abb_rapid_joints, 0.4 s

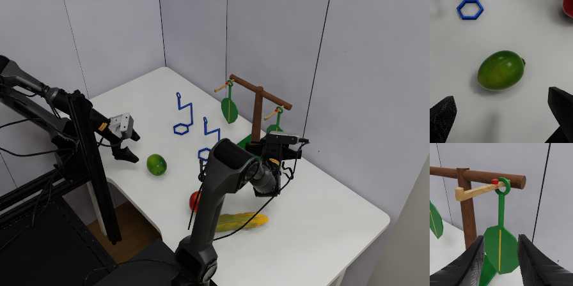R joints 3 107 -44 -36 -61 16, 450 -162 219, 82 57 -6, 57 -82 0, 36. L joints -43 48 -6 18 13 -20, 157 186 115, 51 -39 -77, -61 -79 -1, 100. Camera -341 -748 1080, 50 54 -68, 74 -68 0
T_ROB_R: MoveAbsJ [3.2,106.8,-43.7,-36.2,-61.2,16.3], vmax, fine, tool0;
T_ROB_R: g_MoveTo 36.0;
T_ROB_L: MoveAbsJ [-42.9,48.2,-6.1,18.3,12.8,-20.4], vmax, fine, tool0;
T_ROB_L: g_MoveTo 99.8;

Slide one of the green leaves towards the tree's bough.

T_ROB_R: MoveAbsJ [4.9,108.3,-46.0,-34.6,-60.0,15.9], vmax, fine, tool0;
T_ROB_R: g_MoveTo 34.8;
T_ROB_L: MoveAbsJ [-41.5,52.2,-5.2,21.3,7.8,-22.5], vmax, fine, tool0;
